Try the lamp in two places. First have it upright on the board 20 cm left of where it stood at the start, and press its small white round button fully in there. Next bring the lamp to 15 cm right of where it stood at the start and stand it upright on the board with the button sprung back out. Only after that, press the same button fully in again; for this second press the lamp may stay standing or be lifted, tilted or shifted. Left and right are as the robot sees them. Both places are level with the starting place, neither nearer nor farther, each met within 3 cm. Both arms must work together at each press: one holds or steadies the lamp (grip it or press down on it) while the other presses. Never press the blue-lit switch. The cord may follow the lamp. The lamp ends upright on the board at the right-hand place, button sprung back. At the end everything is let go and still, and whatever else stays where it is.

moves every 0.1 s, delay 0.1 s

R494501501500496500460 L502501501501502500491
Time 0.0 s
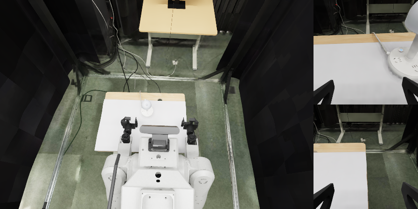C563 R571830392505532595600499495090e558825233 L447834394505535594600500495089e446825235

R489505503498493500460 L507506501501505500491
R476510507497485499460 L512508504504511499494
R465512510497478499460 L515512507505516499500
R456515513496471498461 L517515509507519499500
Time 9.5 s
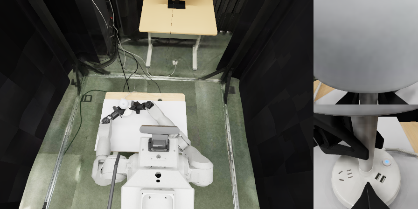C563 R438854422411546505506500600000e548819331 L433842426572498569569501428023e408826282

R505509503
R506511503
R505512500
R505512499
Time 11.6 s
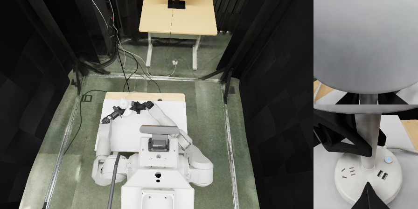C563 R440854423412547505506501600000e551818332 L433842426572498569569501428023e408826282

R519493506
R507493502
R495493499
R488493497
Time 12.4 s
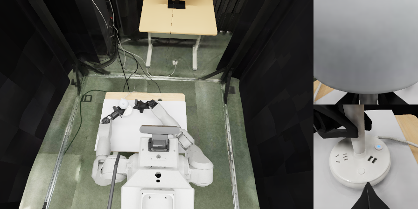C563 R447854426412548506507501600000e555818333 L433842426572498569569501428023e408826282

R491491498e501498503
R492491498
R493490498
R496493499
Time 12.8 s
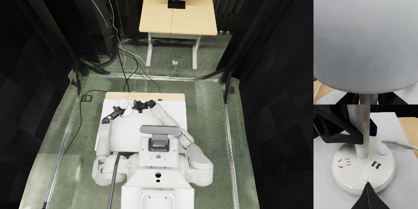C563 R445854424412547504505501600000e555817334 L433842426572498569569501428023e408826282

R497496499
R498498499
R499499499
hold
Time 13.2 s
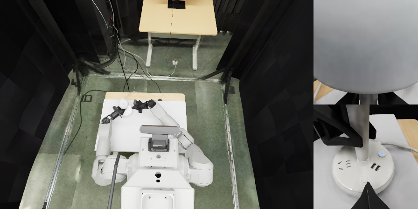C563 R444853425412546504506501600000e555817334 L433842426572498569569501428023e408826282

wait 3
R497500500
R494500499
R492501499
R489502499
R490504498
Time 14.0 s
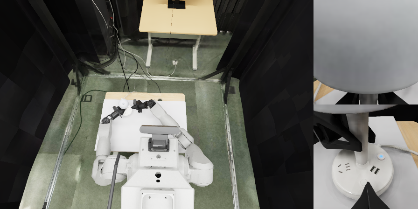C563 R443852425411546505506501600000e554817334 L433842426572498569569501428023e408826282

R491505498
R494505499
R496506499
R498507499
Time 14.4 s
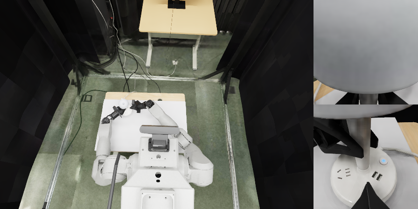C563 R440853425411545505506501600000e551817334 L433842426572498569569501428023e408826282

R499509500
R500511499
R500512497e504500501
R500510496e505500501
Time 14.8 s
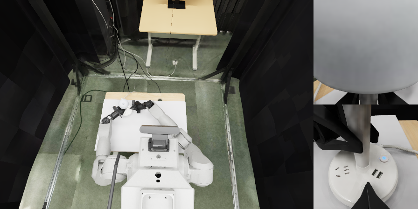C563 R440855425411545505506500600000e551817334 L433842426572498569569501428023e408826282

R502511496
R505509499
R506509500
R506508500
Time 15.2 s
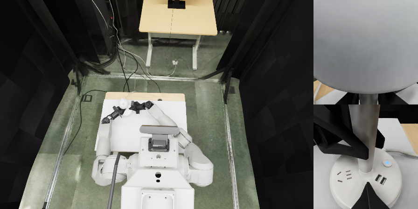C563 R438855424410544505505499600000e551816335 L433842426572498569569501428023e408826282

R506508500
R506509500
R506509500
R505508500
R504507500
R503506500
R503506499
R503505499
R503506499
R503507499
R503509499
R503509499
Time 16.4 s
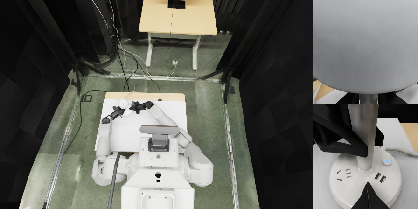C563 R438855424410544505505499600000e551816335 L433842426572498569569501428023e408826282

R503509499
R502509499
R503509499
R503509499
R502509499
R503509499
R503509498
R503509499
R502498501
R501486502
